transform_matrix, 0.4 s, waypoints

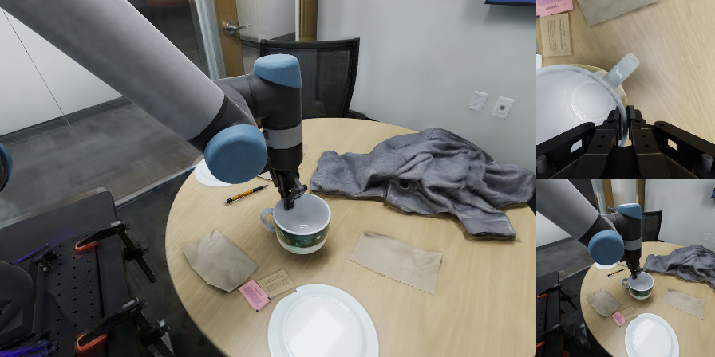R 555 -43 91, -1 -6 -100, 4 100 -6, 7. Camera 316 -423 524, 35 69 -63, 86 -51 -8
matrix: -0.999 0.037 -0.010 0.555 0.037 0.998 -0.059 -0.043 0.008 -0.059 -0.998 0.091; gripper: 0.007

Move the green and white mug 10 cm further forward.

matrix: -0.999 0.036 -0.006 0.578 0.036 0.998 -0.060 -0.046 0.004 -0.061 -0.998 0.092; gripper: 0.000
